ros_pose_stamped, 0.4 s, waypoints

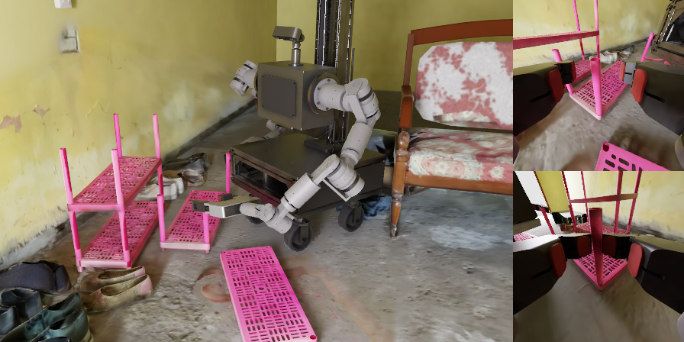R 49 -515 219, 95 17 -24, 16 -98 -7, 3. L 424 -43 254, 0 -96 -26, -100 2 -9, 106. Camera 1239 1547 1042, -52 -78 -34, -83 56 0
right_pose: {position: {x: 0.0486, y: -0.5153, z: 0.2192}, orientation: {x: -0.787, y: -0.044, z: -0.610, w: 0.076}}
right_gripper: {position: 0.0028}
left_pose: {position: {x: 0.4239, y: -0.0429, z: 0.2540}, orientation: {x: 0.537, y: -0.585, z: 0.449, w: 0.409}}
left_gripper: {position: 0.1060}

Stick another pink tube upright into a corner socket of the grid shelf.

right_pose: {position: {x: 0.0486, y: -0.5153, z: 0.2152}, orientation: {x: -0.787, y: -0.042, z: -0.610, w: 0.080}}
right_gripper: {position: 0.0000}
left_pose: {position: {x: 0.4239, y: -0.0417, z: 0.2502}, orientation: {x: 0.538, y: -0.586, z: 0.447, w: 0.409}}
left_gripper: {position: 0.1058}
